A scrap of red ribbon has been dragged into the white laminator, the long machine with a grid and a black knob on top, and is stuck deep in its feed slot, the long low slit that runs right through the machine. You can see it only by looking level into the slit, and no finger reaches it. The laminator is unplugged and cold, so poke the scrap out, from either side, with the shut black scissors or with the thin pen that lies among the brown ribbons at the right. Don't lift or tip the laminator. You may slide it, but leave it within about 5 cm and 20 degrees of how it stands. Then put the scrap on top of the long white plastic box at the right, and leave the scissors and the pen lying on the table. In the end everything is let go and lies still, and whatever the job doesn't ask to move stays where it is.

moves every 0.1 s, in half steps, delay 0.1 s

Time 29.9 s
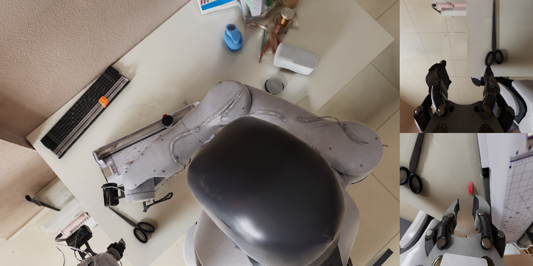C579 R458811268492600501485498599031e522722311 L434801218489598514576500565078e432659195

R491508495
R491506495
R495504497
hold
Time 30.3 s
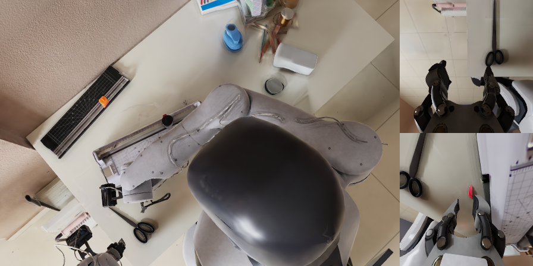C579 R457812267493600500486499599031e522724310 L434801218489598513576500565078e432659196

hold
hold
R496504502
R493508503
R495510504
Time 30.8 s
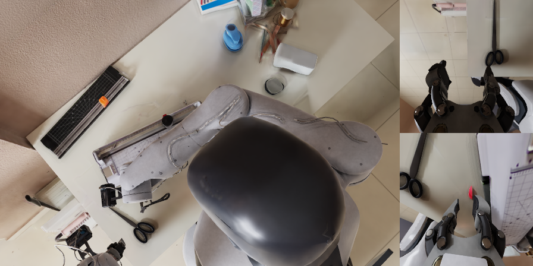C579 R456813267492600500485499599031e522725309 L434801218489598513576500565078e432659196

R497508501
R499508502
R497510501
R498512503
